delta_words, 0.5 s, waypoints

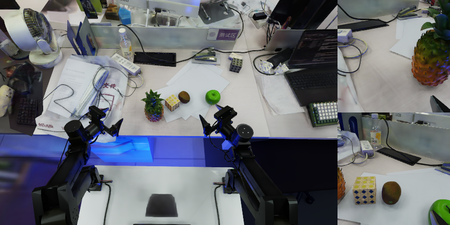R 191 751 392, -55 11 83, 83 -4 56, 88. L -237 788 393, 58 22 78, 80 -3 -59, 88. Camera 911, 2 89 46, 100 -2 0

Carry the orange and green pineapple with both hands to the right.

R left 100 down 30 away 40 tipnear 5 ccw 38 tipright 6 L right 70 down 14 away 32 tipnear 2 cw 39 tipleft 5
